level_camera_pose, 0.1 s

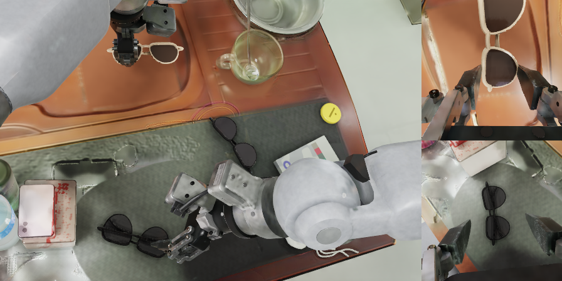R 129 741 131, -44 90 5, 28 9 96, 71. L 59 760 438, 14 98 11, 10 10 -99, 42. Camera 857, 26 91 34, 96 -27 0
R532685283456590505528509596071 L515690360514598511510510401042

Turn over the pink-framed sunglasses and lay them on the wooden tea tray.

R530694281475597507528500596072 L512695364501599511510511401000
